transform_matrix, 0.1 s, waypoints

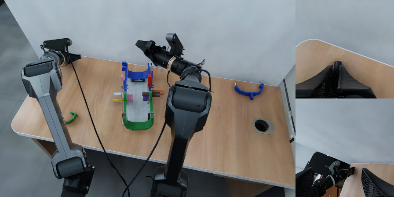R 454 20 214, 52 85 -12, 35 -33 -88, 70. L 510 418 18, 67 24 -70, 37 -93 3, 11. Camera -178 -117 807, 56 11 -82, 20 -98 1
right matrix: 0.781 0.347 0.520 0.454 -0.415 -0.334 0.846 0.020 0.467 -0.876 -0.117 0.214; gripper: 0.070
left matrix: 0.649 0.365 0.667 0.510 0.276 -0.931 0.241 0.418 0.709 0.028 -0.705 0.018; gripper: 0.011

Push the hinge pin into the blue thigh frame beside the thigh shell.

right matrix: 0.778 0.352 0.521 0.454 -0.414 -0.337 0.846 0.020 0.473 -0.873 -0.116 0.214; gripper: 0.071
left matrix: 0.654 0.361 0.664 0.508 0.273 -0.932 0.237 0.420 0.705 0.026 -0.709 0.024; gripper: 0.000
